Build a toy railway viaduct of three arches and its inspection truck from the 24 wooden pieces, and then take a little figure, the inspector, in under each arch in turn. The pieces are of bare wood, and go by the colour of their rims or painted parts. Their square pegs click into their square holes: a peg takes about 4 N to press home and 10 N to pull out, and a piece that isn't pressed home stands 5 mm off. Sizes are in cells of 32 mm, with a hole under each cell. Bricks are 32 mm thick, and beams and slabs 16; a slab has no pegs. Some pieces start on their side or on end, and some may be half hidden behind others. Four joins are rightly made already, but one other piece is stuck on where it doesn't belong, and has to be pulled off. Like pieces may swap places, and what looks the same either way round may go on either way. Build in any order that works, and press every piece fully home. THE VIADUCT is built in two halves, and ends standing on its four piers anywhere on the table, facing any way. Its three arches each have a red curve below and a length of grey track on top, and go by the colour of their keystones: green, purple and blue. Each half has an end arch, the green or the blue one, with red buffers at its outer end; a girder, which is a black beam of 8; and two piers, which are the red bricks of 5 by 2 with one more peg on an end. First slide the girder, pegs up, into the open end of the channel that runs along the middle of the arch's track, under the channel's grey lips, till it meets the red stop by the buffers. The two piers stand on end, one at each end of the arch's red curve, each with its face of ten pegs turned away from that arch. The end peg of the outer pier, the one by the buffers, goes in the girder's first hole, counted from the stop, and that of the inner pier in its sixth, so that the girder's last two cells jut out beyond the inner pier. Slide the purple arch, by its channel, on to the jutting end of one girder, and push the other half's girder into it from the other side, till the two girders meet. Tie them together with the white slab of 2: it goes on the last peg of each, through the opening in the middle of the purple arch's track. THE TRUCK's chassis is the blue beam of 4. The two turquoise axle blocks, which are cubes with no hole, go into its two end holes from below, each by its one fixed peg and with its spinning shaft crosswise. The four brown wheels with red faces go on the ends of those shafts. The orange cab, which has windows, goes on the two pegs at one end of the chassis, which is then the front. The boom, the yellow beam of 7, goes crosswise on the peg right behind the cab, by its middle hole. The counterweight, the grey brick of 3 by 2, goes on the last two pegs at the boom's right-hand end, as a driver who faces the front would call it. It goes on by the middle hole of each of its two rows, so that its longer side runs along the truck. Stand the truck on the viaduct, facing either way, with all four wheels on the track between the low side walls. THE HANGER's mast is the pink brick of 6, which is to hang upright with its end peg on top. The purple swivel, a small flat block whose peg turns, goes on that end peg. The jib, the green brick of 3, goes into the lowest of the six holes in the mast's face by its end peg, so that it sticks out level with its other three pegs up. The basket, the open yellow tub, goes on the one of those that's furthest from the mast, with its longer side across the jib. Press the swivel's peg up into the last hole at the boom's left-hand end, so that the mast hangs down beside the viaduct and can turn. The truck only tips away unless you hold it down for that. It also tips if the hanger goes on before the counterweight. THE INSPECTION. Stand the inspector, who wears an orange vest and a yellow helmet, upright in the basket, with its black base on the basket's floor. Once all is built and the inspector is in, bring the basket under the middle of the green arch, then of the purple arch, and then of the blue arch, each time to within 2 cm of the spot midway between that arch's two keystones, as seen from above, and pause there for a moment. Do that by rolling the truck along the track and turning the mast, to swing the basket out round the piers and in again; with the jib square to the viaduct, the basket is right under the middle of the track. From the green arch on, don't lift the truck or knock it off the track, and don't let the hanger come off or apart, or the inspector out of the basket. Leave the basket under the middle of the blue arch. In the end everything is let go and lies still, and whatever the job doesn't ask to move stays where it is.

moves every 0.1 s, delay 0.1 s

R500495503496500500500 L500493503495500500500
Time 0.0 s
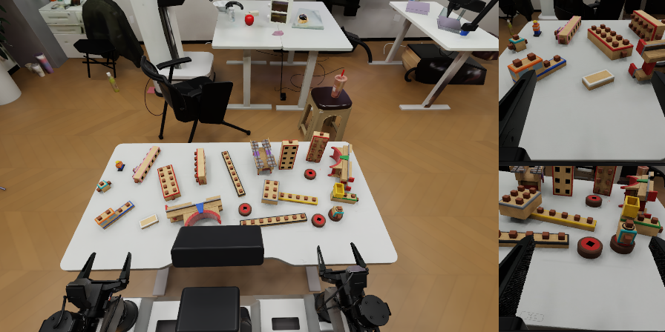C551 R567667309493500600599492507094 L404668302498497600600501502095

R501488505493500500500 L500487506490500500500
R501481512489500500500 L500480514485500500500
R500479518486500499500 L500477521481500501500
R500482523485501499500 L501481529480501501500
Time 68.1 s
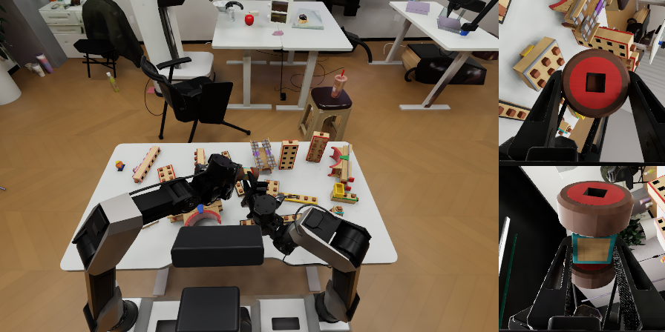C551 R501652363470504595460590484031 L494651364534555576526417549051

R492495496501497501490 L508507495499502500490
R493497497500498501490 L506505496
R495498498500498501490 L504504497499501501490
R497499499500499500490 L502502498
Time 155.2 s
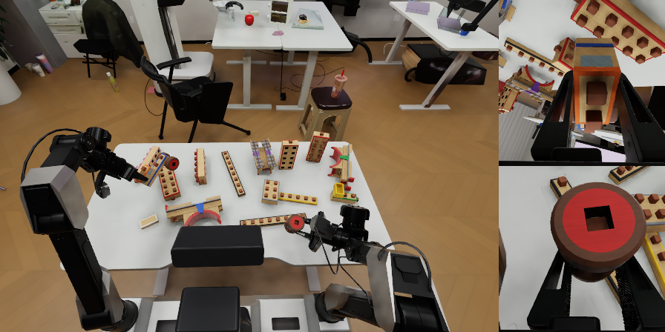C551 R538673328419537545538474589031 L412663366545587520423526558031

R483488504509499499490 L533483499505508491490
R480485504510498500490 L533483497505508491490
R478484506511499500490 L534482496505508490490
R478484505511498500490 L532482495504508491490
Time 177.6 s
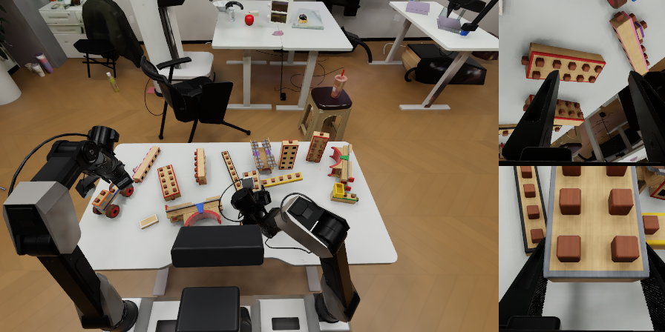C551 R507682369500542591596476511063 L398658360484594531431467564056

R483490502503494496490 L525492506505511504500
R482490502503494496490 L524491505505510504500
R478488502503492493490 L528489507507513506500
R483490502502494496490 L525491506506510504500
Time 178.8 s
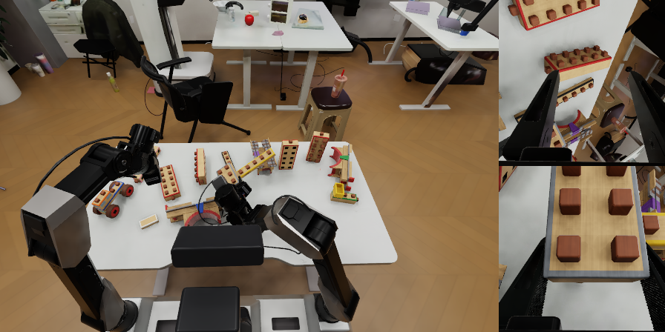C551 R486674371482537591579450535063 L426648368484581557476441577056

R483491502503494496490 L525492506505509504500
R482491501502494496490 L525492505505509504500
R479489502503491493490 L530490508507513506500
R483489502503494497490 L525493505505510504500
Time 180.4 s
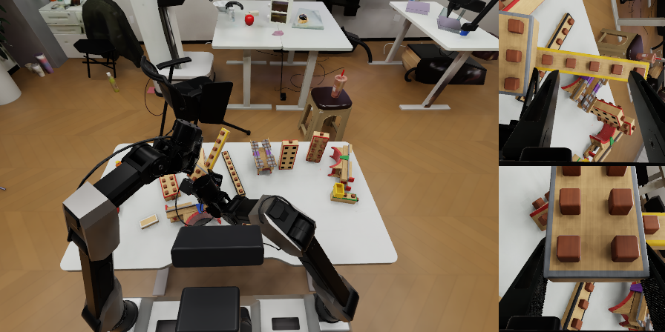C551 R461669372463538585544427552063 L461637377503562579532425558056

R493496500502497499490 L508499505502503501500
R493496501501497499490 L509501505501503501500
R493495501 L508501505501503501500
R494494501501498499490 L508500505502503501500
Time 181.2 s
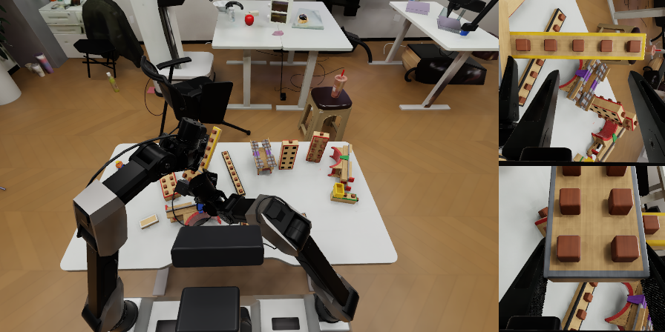C551 R458670372459539583538425554063 L465637380505560580537424554056

R499495500 L502499500
R499495500 L502499499
R499495500 L502499499
R499495500 L502499499
R499496500
R499496500
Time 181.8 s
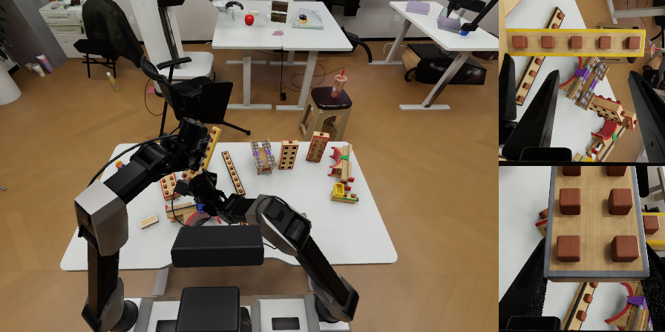C551 R457669372459538583538424554063 L465637380506560580537424554056

R500498500
hold
hold
hold
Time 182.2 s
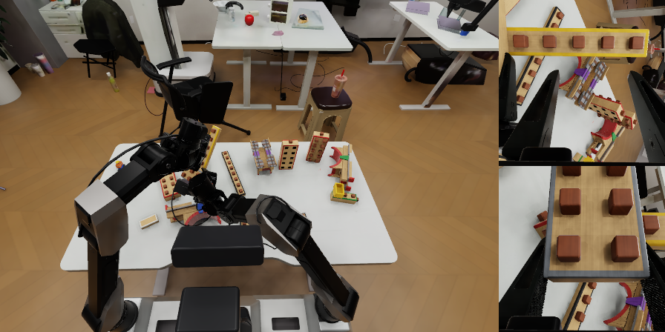C551 R457668372459538583538424553063 L465637380506560580537424554056

hold
L500504506
L501508512500500501500
L501513517
L500514518
L500511515
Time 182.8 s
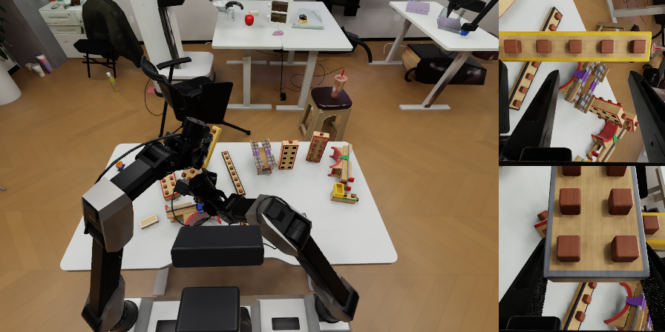C551 R457668372459538583538424553063 L466640384506559580538424553056

L500508512
L499506511
L498506510
L499505509
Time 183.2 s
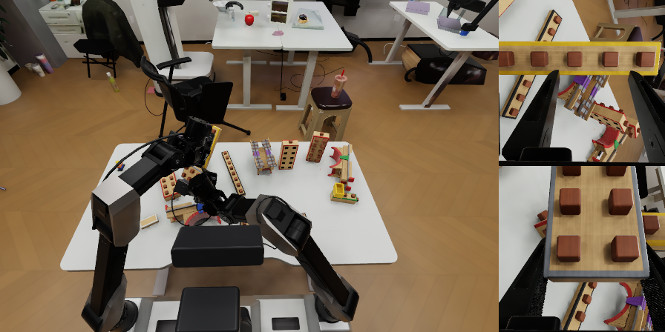C551 R457668372459538583538424553063 L467643388506560580538424553056

L499504507
L499505506
L498505507
L498505507
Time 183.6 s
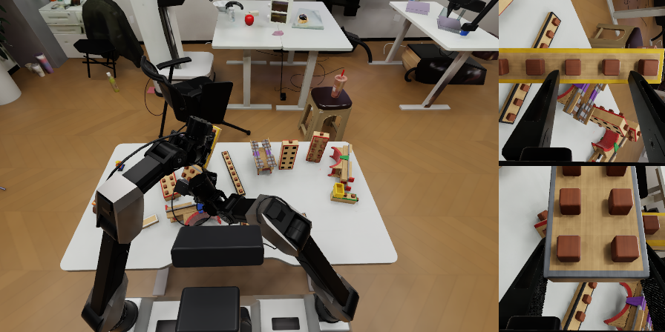C551 R457668372459538583538424553063 L467644390506559580538424553056

L498504505499499501460
L498501502500500501460
L499500501500500500460
L498500501500500500460
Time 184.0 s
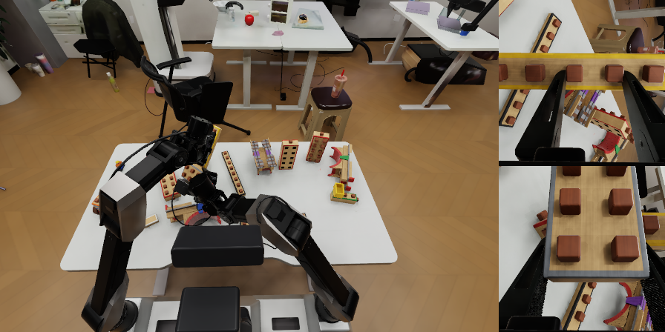C551 R457668372459538583538424553063 L467645392506560580538425554045

L498500501500499500460
L498500501
hold
hold
hold
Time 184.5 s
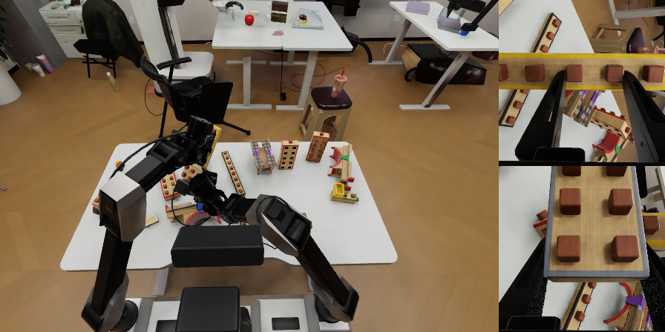C551 R458668372459538583538424553063 L467645392506560580538425554045

R500500499500500500521
R500500499500500500521
R500500500500500500517
R501504501 L502499499
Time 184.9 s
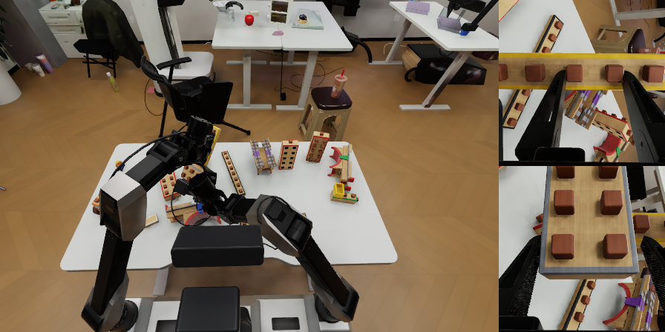C551 R457667372458537583539424553083 L466647392505561579538425555045

R501504501 L502497498
R501503501 L501497499
R500503500 L501498499
R503499494 L501498500
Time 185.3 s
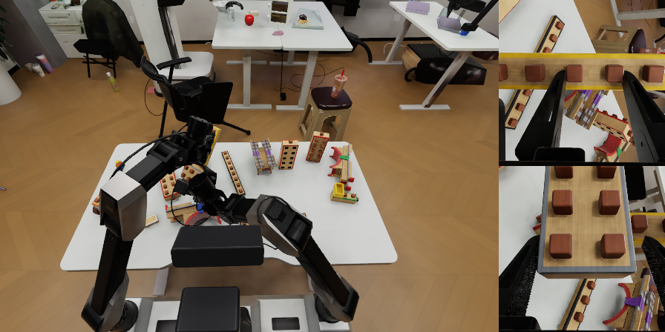C551 R457667372458537583539424553083 L466647392505561579538425555045

R506495487
R509490478
R510485473
R510486474 L490500497500504503490
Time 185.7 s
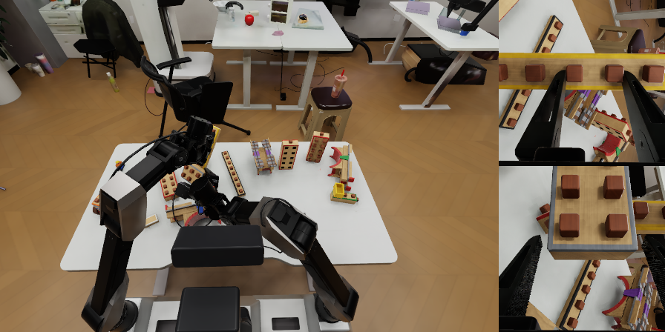C551 R460666367459538583538424553083 L466646392505560580538425554045

R510488478 L480500494499508506490
R506494487 L467501491499510508490
R502497495 L462501491500510509490
L470503492499507507490
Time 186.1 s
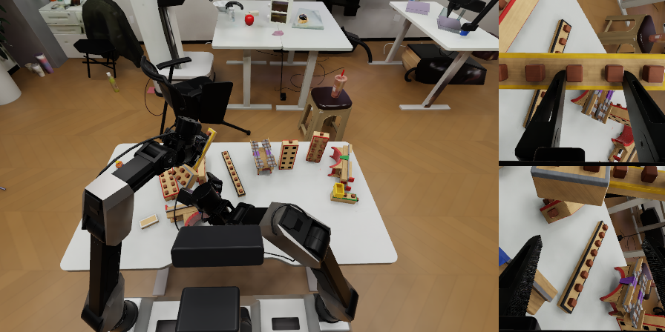C551 R463662360458537583538424553083 L459646389510561578551429549045

L471505493498507507490
L468508492498510509490
L471506493499507507490
L470507493498507506490
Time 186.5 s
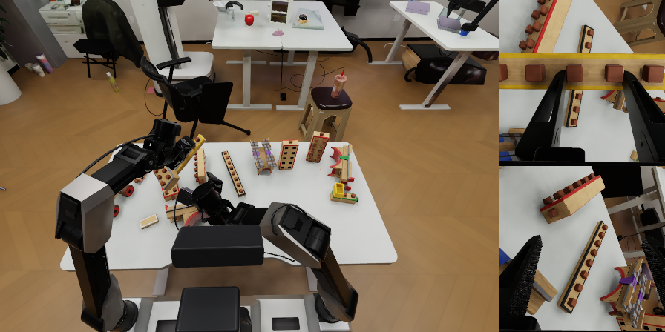C551 R463662360458537583538424553083 L448648385513564575565437543045

L469509491498511508490
L470508494498506507490
L470508494498506507490
L469511491498511509490
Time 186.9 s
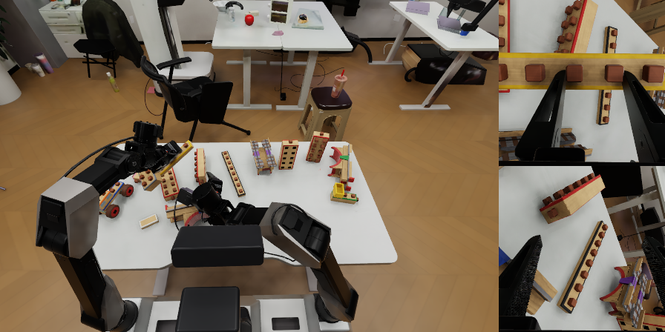C551 R463662360459537583538424553083 L438650382516567572576445535045

L470510492498507507490
L469511491497506507490
L469511490497510509490
L471510491497506507490
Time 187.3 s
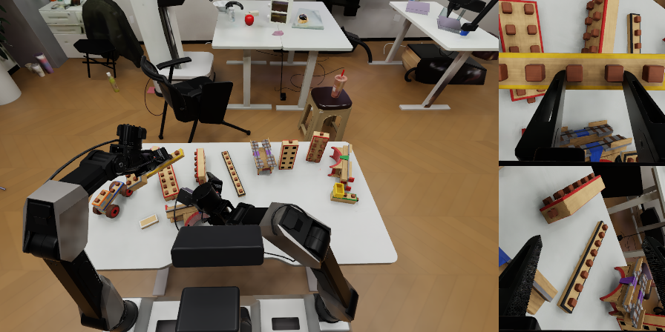C551 R463662360459537583538424553083 L427654378518571568587456524045

L470510492497506507490
L469511489497510509490
L471510492498507507490
L471510491497507506490
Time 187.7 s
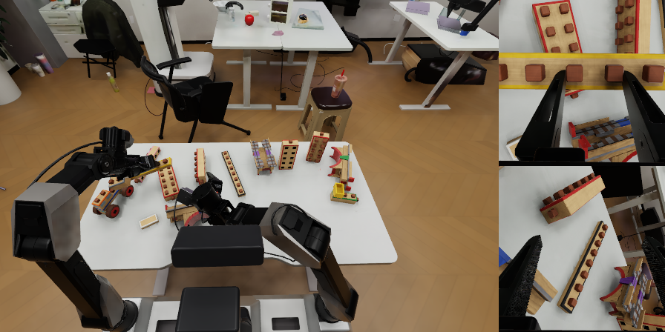C551 R463662360459537583538424553083 L416658375517575563593467514045

L468511490497510508490
L471510492497506507490
L471512492497506507490
L470515490496510508490
